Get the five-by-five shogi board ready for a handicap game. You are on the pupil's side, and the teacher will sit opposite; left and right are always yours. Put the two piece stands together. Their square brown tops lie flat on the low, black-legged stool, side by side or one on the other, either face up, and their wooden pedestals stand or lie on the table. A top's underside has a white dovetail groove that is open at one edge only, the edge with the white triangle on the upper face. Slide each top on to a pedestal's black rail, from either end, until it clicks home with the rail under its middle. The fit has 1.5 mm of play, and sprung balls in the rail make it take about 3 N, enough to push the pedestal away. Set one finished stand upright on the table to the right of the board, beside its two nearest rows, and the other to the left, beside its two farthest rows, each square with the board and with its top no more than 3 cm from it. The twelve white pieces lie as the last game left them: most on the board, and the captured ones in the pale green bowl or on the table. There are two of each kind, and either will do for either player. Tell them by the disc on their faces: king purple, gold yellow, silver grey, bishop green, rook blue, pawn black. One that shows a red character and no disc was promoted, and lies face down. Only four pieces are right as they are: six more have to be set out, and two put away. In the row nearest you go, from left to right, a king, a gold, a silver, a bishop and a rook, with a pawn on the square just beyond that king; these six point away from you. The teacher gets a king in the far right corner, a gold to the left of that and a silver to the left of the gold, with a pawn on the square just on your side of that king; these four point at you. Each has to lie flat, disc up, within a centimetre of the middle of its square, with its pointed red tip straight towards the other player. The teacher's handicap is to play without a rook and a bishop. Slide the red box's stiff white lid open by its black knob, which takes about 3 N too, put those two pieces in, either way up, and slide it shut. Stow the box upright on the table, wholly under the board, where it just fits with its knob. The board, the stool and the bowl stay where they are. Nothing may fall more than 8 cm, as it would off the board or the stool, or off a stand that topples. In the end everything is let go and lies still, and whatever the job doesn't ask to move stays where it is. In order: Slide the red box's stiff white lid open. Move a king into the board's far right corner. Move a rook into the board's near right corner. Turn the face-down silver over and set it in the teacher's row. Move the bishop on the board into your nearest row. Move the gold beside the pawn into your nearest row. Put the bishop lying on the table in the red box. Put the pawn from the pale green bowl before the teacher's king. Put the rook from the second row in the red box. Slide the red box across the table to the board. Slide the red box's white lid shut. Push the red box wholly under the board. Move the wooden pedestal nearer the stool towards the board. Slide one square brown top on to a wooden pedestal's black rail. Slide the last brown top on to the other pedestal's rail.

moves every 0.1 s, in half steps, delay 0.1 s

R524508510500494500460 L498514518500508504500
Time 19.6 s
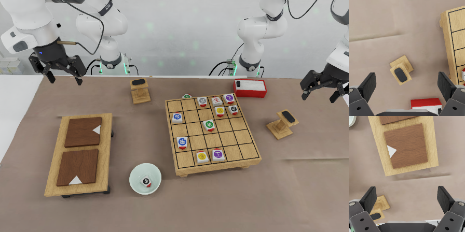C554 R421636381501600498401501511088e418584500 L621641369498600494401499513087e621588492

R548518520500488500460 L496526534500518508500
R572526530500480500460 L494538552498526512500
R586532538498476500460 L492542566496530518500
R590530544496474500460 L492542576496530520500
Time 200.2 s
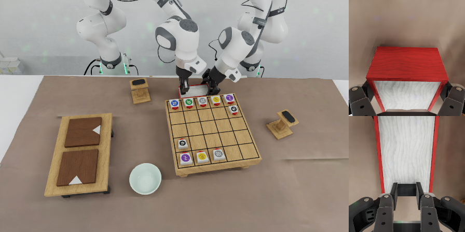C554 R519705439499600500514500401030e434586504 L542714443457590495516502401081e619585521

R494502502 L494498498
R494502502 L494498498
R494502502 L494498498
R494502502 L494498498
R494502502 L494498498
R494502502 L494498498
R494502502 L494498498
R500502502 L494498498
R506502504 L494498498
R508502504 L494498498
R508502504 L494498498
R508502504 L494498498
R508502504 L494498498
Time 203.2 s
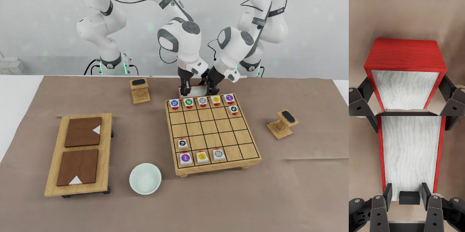C554 R521707440499600501514501401046e436586502 L540713441456590495515501401087e619585520

R492488494 L510506510
R492488494 L510504508
R490488494 L510504508
R488488496 L508500506
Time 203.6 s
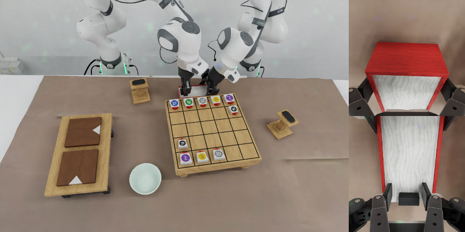C554 R521707440500600501513501401046e436586502 L540714442457590495515502401087e618585520

R488490498 L504498504
R490492500 L502496502
R488472502 L502470500
R484450504 L502448500
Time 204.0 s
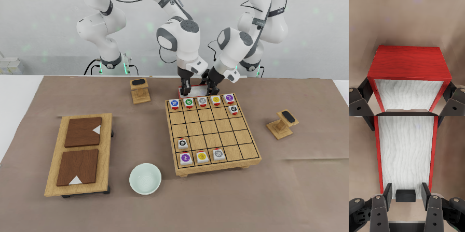C554 R521705439501600500514500401046e435586503 L541715442458591495515501401087e619585521

R486446510496488504500 L502424500
R492450514490478506500 L502410506
R500470518486468506520 L524410500
R504492524484462508520 L546414492
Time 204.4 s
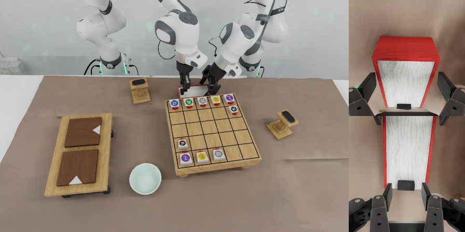C554 R520698439501600498520498402046e432585507 L542707441459591493515500401087e622586528

R502506522484466510520 L552432490
R502512518482466508508 L564440488
R504512512482466506500 L570444488504502504500
R506512512480466506500 L576444488504502504500
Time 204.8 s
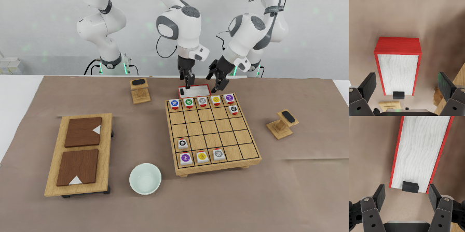C554 R521697443500600493536493407066e431584510 L549697438460591493516499401087e626588538

R502508510484474506500 L560454492504504506500
R504508512482472506500 L560450492502506506500e506518546
R504506512482470504500 L562446490502506506500e500518542
R506506512480466504500 L572440486502506504500
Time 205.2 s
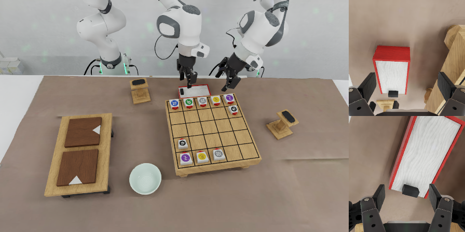C554 R522698444499599487548489413066e431584511 L560691436460591493518500402087e628590544

R504506512484474504500 L556446486500506504500
R504504512484472504500 L556442486500508506500
R506504512482470506500 L558440486502508506500
R508504514480466506500 L568436482502508506500
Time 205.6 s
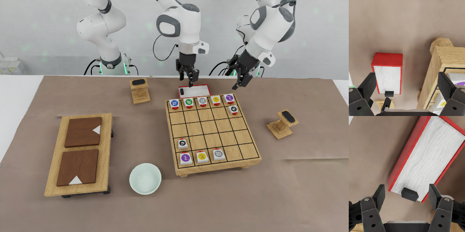C554 R523699445500598481560484421066e430584513 L570686433460592492518500402087e627592549

R506504514484474504500 L554444484502508506500
R506504514484472504500 L556442484500508506500
R506504512482470506500 L558442484502508506500
R508504514480466506500 L568436482502508506500
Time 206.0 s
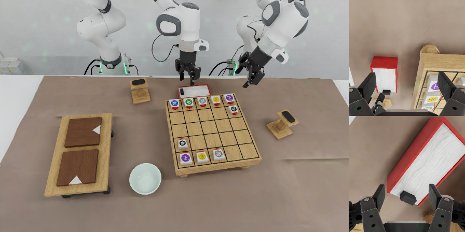C554 R523700447502597475570481431066e429584514 L579679430461592493518500402087e627593550

R508504514484474506500 L556444486500508508500
R508504516484472506500 L558444484500508508500
R508502514484470508500 L562442484500508506500
R510502516482468510500 L570438482502508506500
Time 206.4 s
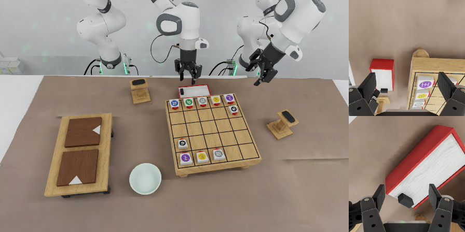C554 R524701448502595470579480442066e429584515 L589673427460591493518500402087e627593551

R510502514484474508500 L556446484502508506500
R512502516482472508500 L560446482502508506500
R512502516480468510500 L564448478502510504500
R512504518480468512500 L566448476502510504500e492482462
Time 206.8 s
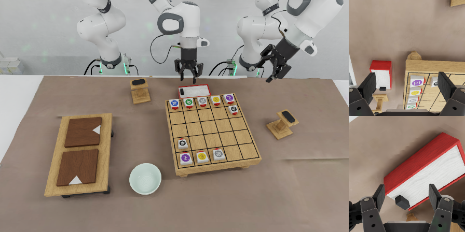C554 R525701450502593463587480456066e429584516 L599665425460591492519499402087e626593550

R514504522478462516500 L564452474504510506500e492480456
R518506524476456518500 L560456474504508506500
R518506526474452520500 L542470478504508504500
R520508526474452520500 L524480484504510504500
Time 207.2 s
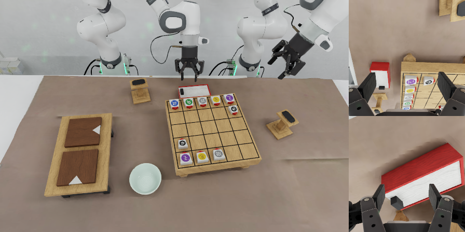C554 R526702452502589455595484472066e430584517 L607659423460591491519499402087e625592549

R520510528474450522500 L510488490504510504500
R522510526474450522500 L504492492504510504500
R522516524476454520500 L504492494504510504500
R522524520478458518500 L504492494502510506500
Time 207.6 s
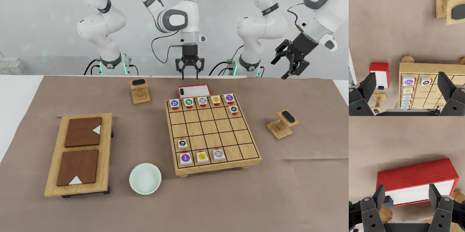C554 R528703455505583445600492497066e430584518 L609658422460591492518500402087e625591547

R520540510484470514500 L504494494502508504500
R520550504490480508500 L502496494502504504500
R520556500496490504500 L496498496
R522552500 L494498498
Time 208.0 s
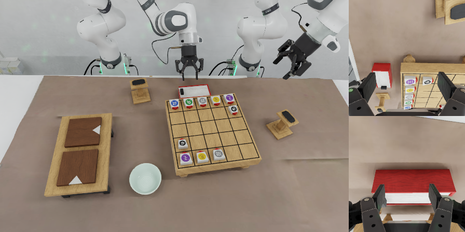C554 R528706456507579439599500512066e432584517 L610658421459591495515501401087e625590545

R522544498 L492498500
R524536494 L492496502
R526530490 L494496502
R528528490 L494496502
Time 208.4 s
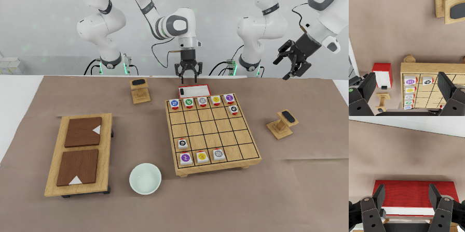C554 R527712456507579440599502514066e435585513 L610658421459591495514501401087e626590544

R528528490 L496498502
R530528490 L496498502
R528524490 L496498502
R528518492 L496498502
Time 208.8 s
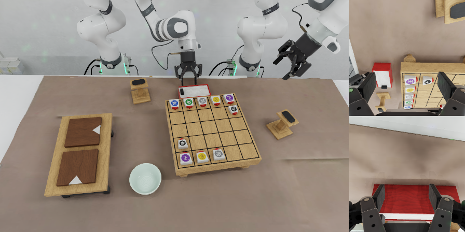C554 R527714456507579440599502514066e436585511 L610658421458591495514501401087e626590543

R528514492 L496498502
R528510492
R526510492
R526510494
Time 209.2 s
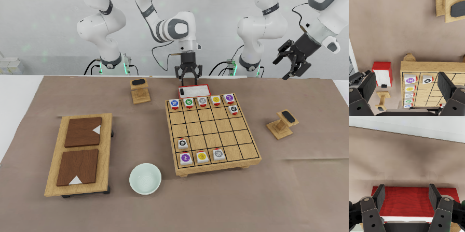C554 R528715456507579440599502514066e437586510 L610658421458590495514501401087e626590544

R522512496
R518510498
R510506500
R504500500
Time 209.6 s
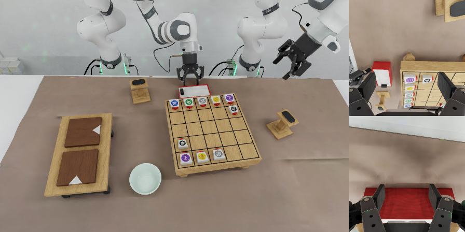C554 R530716455508579439599500513066e439587507 L610657421458590495514501401087e626590544

L500504502
R496494502 L500504502
R496494502 L500504502
R496494502
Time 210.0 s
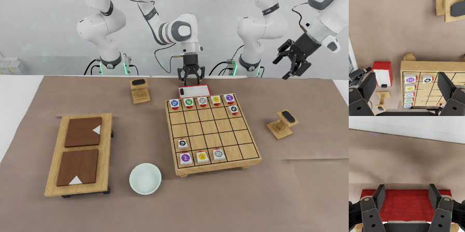C554 R531717455508579440599500513066e440587506 L610657421458590495514501401087e626590544

R496494502
R496494502
R496494502
R496494502
R496494502
R498494482
R502494462
R504496442
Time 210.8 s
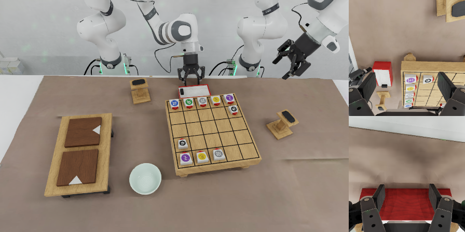C554 R531717454508579439599500514066e440587506 L609657421458590495515501401087e626590544

R506498426
R512504420
R516510420
R520516420506494502500
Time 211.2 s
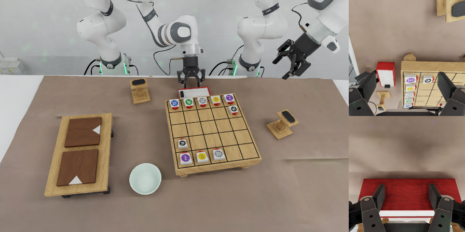C554 R530714445508577436599500512066e440587505 L609657421458590495515501401087e626590544

R524522420508494502500
R526526418510494502500
R526528418510494502500
R526528418510494502500
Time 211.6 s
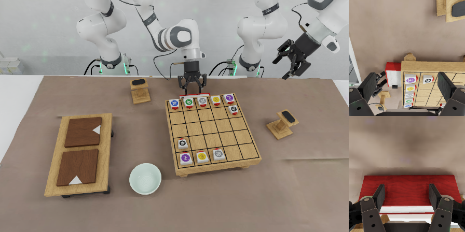C554 R531712435508576436599499512066e440588500 L609657421458590495515501401087e626590544

R524528418510494504500
R522528438508496504500
R522528444508496502500
R522528450508494502500
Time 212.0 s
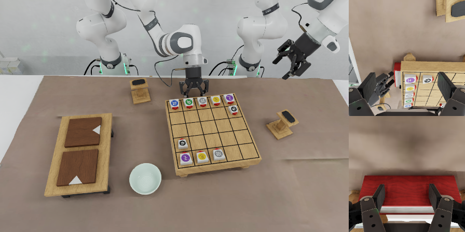C554 R533713425508577436599500512066e442590495 L609657421458590495515501401087e626590544

R518526450508494502500
R516526452508494502500
R516526456508494502500
R514526460506494502500
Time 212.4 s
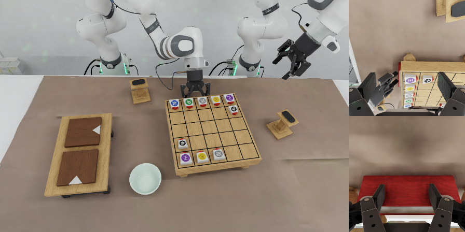C554 R534713421508577437599500512066e443591492 L610658421458590495515501401087e626590544

R514526464506494502500
R514528464506494502500
R514526464508494502500
R512526464508494502500
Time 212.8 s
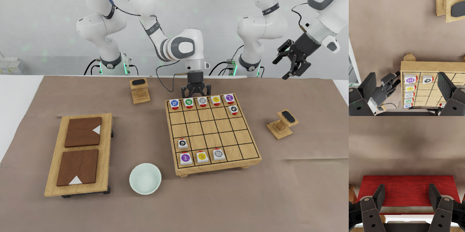C554 R535713418508577436599500512066e444592491 L610658421458590495515501401087e626590544

R512528470508494502500
R510528476508496502500
R510528482508496502500
R510528484508494502500
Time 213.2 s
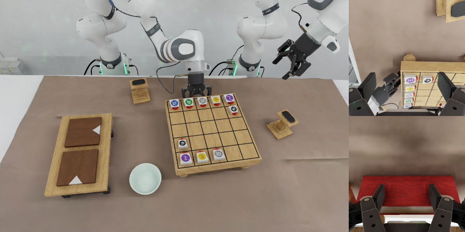C554 R535713416508577436599500512066e444592489 L610658421458590495515501401087e626590544

R508526484508494502500
R508526484508496502500
R508524486506496500500
R506520490
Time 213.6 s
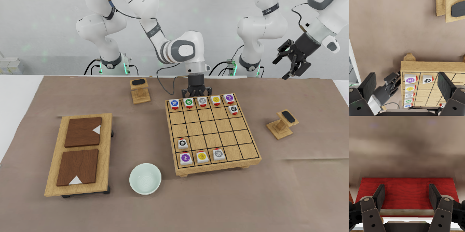C554 R535714414508578438599500514066e444593488 L610658421458590495515501401087e626590544

R506512496
hold
R502494502
R500492502
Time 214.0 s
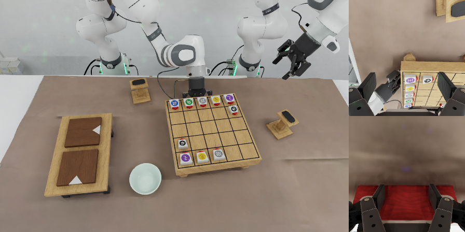C554 R536717413509579440599500514066e445595485 L610658421458590495515501401087e626590544

R498492504
R498492504
R498492504
R498492504
R496492504
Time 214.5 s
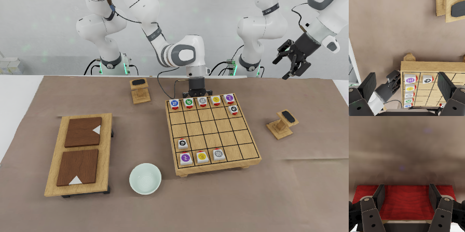C554 R536717413509579440599500515066e445595485 L610658421458590495515501401087e626590544

R496492504
R496492504
R496494504
R496498504
R494502506
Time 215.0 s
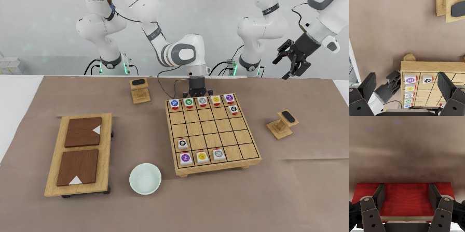C554 R537716413510579439599500515066e445594486 L610658421458590495515501401087e626590544

R494504506
R494504504
R496502502
hold
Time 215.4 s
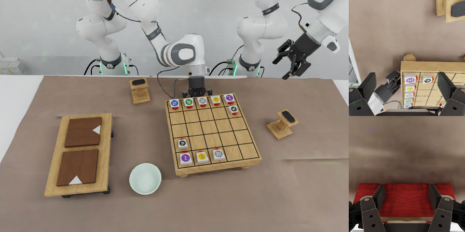C554 R536716413509579439599500515066e445594486 L610658421458590495515501401087e626590544

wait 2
R496494524
R492488548
R490456564
R486426570
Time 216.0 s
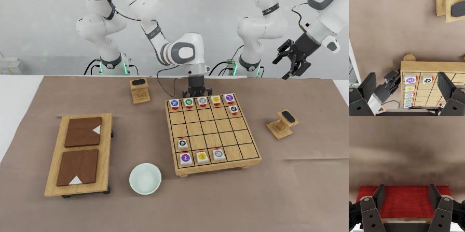C554 R536716417510579439599500515066e444593488 L610658421458590495515501401087e626590544

R466406560506512498500
R446398548510520496500
R422420534516530492514
R408446524520536488514
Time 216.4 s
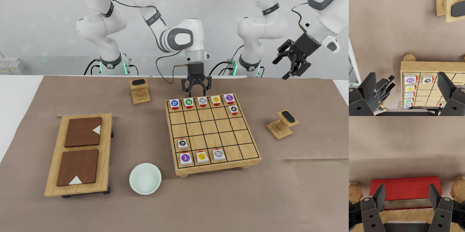C554 R534704426509581442600495508067e438588500 L610658421458590495515501401087e626590544

R402470518524540486514
R404482516526540484500
R408484514526540480500
R412482514526540478500
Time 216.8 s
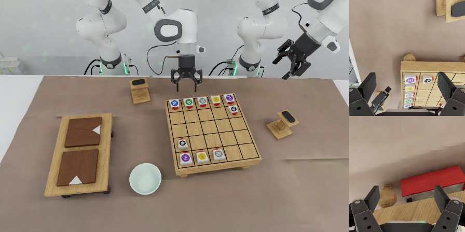C554 R520698430502586450598488485080e430584513 L610658421458590495515501401087e626590544

R414478514524540478500
R416476516524538478500
R420474520524538478500
R420476524524540480500
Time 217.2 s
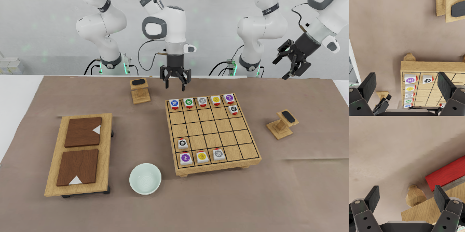C554 R507696431501592460590481460080e424583522 L610658421458590495515501401087e626590544

R418476526526542484500
R418476528526542486500
R422474528526542488500
R424476530526544490500
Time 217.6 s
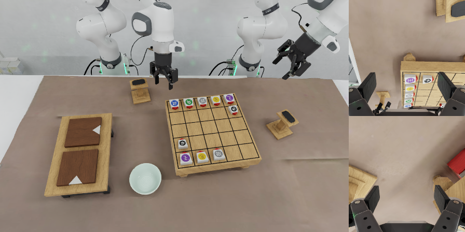C554 R494694434500596471576481437080e417584529 L610658421458590495515501401087e626590544

R426476530526546490500
R426476530526548490500
R428478526524546490500
R434478522522544490500
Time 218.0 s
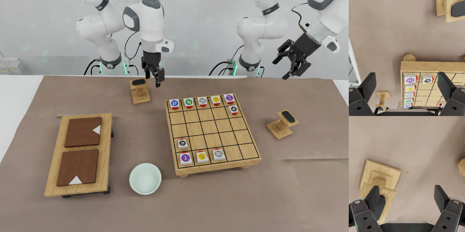C554 R481691438496598483558488419080e412585535 L609658421458590495515501401087e626590544

R450482516518534490500
R460484514516530490500
R468486514514524490500
R474488512512522492500e484506512
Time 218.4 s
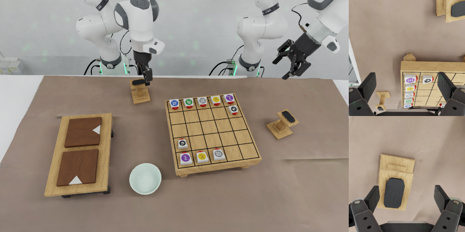C554 R472689440496600491542494409080e409586539 L609658421458590495515501401087e626590544

R480488512510518492500
R486488512510516492500
R490488512508512492500
R492488512508512492500
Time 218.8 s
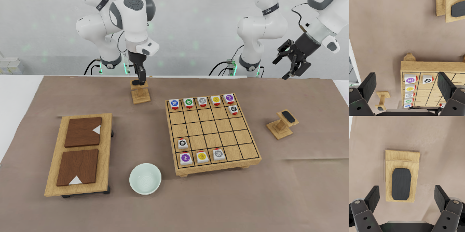C554 R468688441496600495533497405080e408587540 L610658421458590495515501401087e626590544

R492488512508512492500
R492488510508510492500
R496490508508508492500
R502490506506504492500
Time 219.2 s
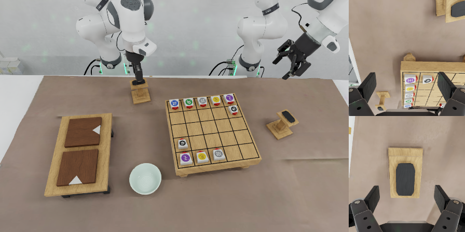C554 R465687442496600498528499404080e407587541 L610658421458590495515501401087e626590544

R506492504504502492500
R508492504504502492500
R508492504504502492500
R508492504504502492500
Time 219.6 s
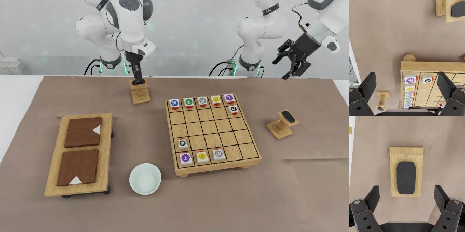C554 R465687442496600498526499404080e407587541 L610658421458590495515501401087e626590544

R506492502504500494500
R502494502
R502494500
R502496498
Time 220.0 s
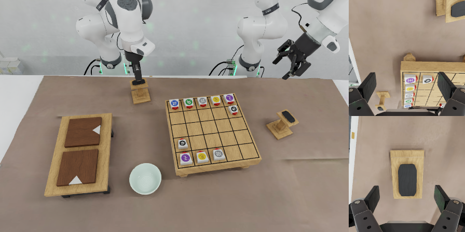C554 R466687443499600500525500403080e407587541 L610658421458590495515501401087e626590544

hold
hold
hold
hold
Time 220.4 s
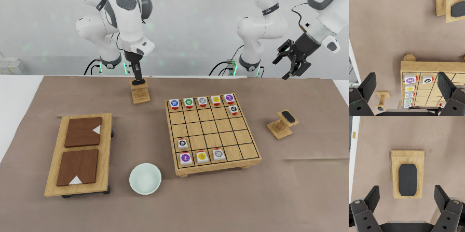C554 R466686443500600500526500403080e407588542 L610658421458590495515501401087e626590544

hold
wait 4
R500520498
R500536496
R500554496500502500500
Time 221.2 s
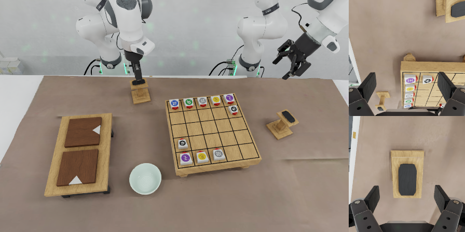C554 R466686443500600500526500403080e407587541 L610658421458590495515501401087e626590544

R502570494
R502572494
R504570494
R504550496
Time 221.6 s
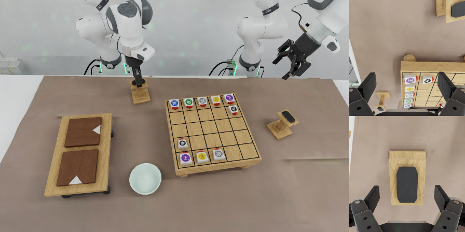C554 R465693442499600501526501403080e408586539 L610658421458590495515501401087e626590544

R504534496
R504520498
R504514498
R504512498
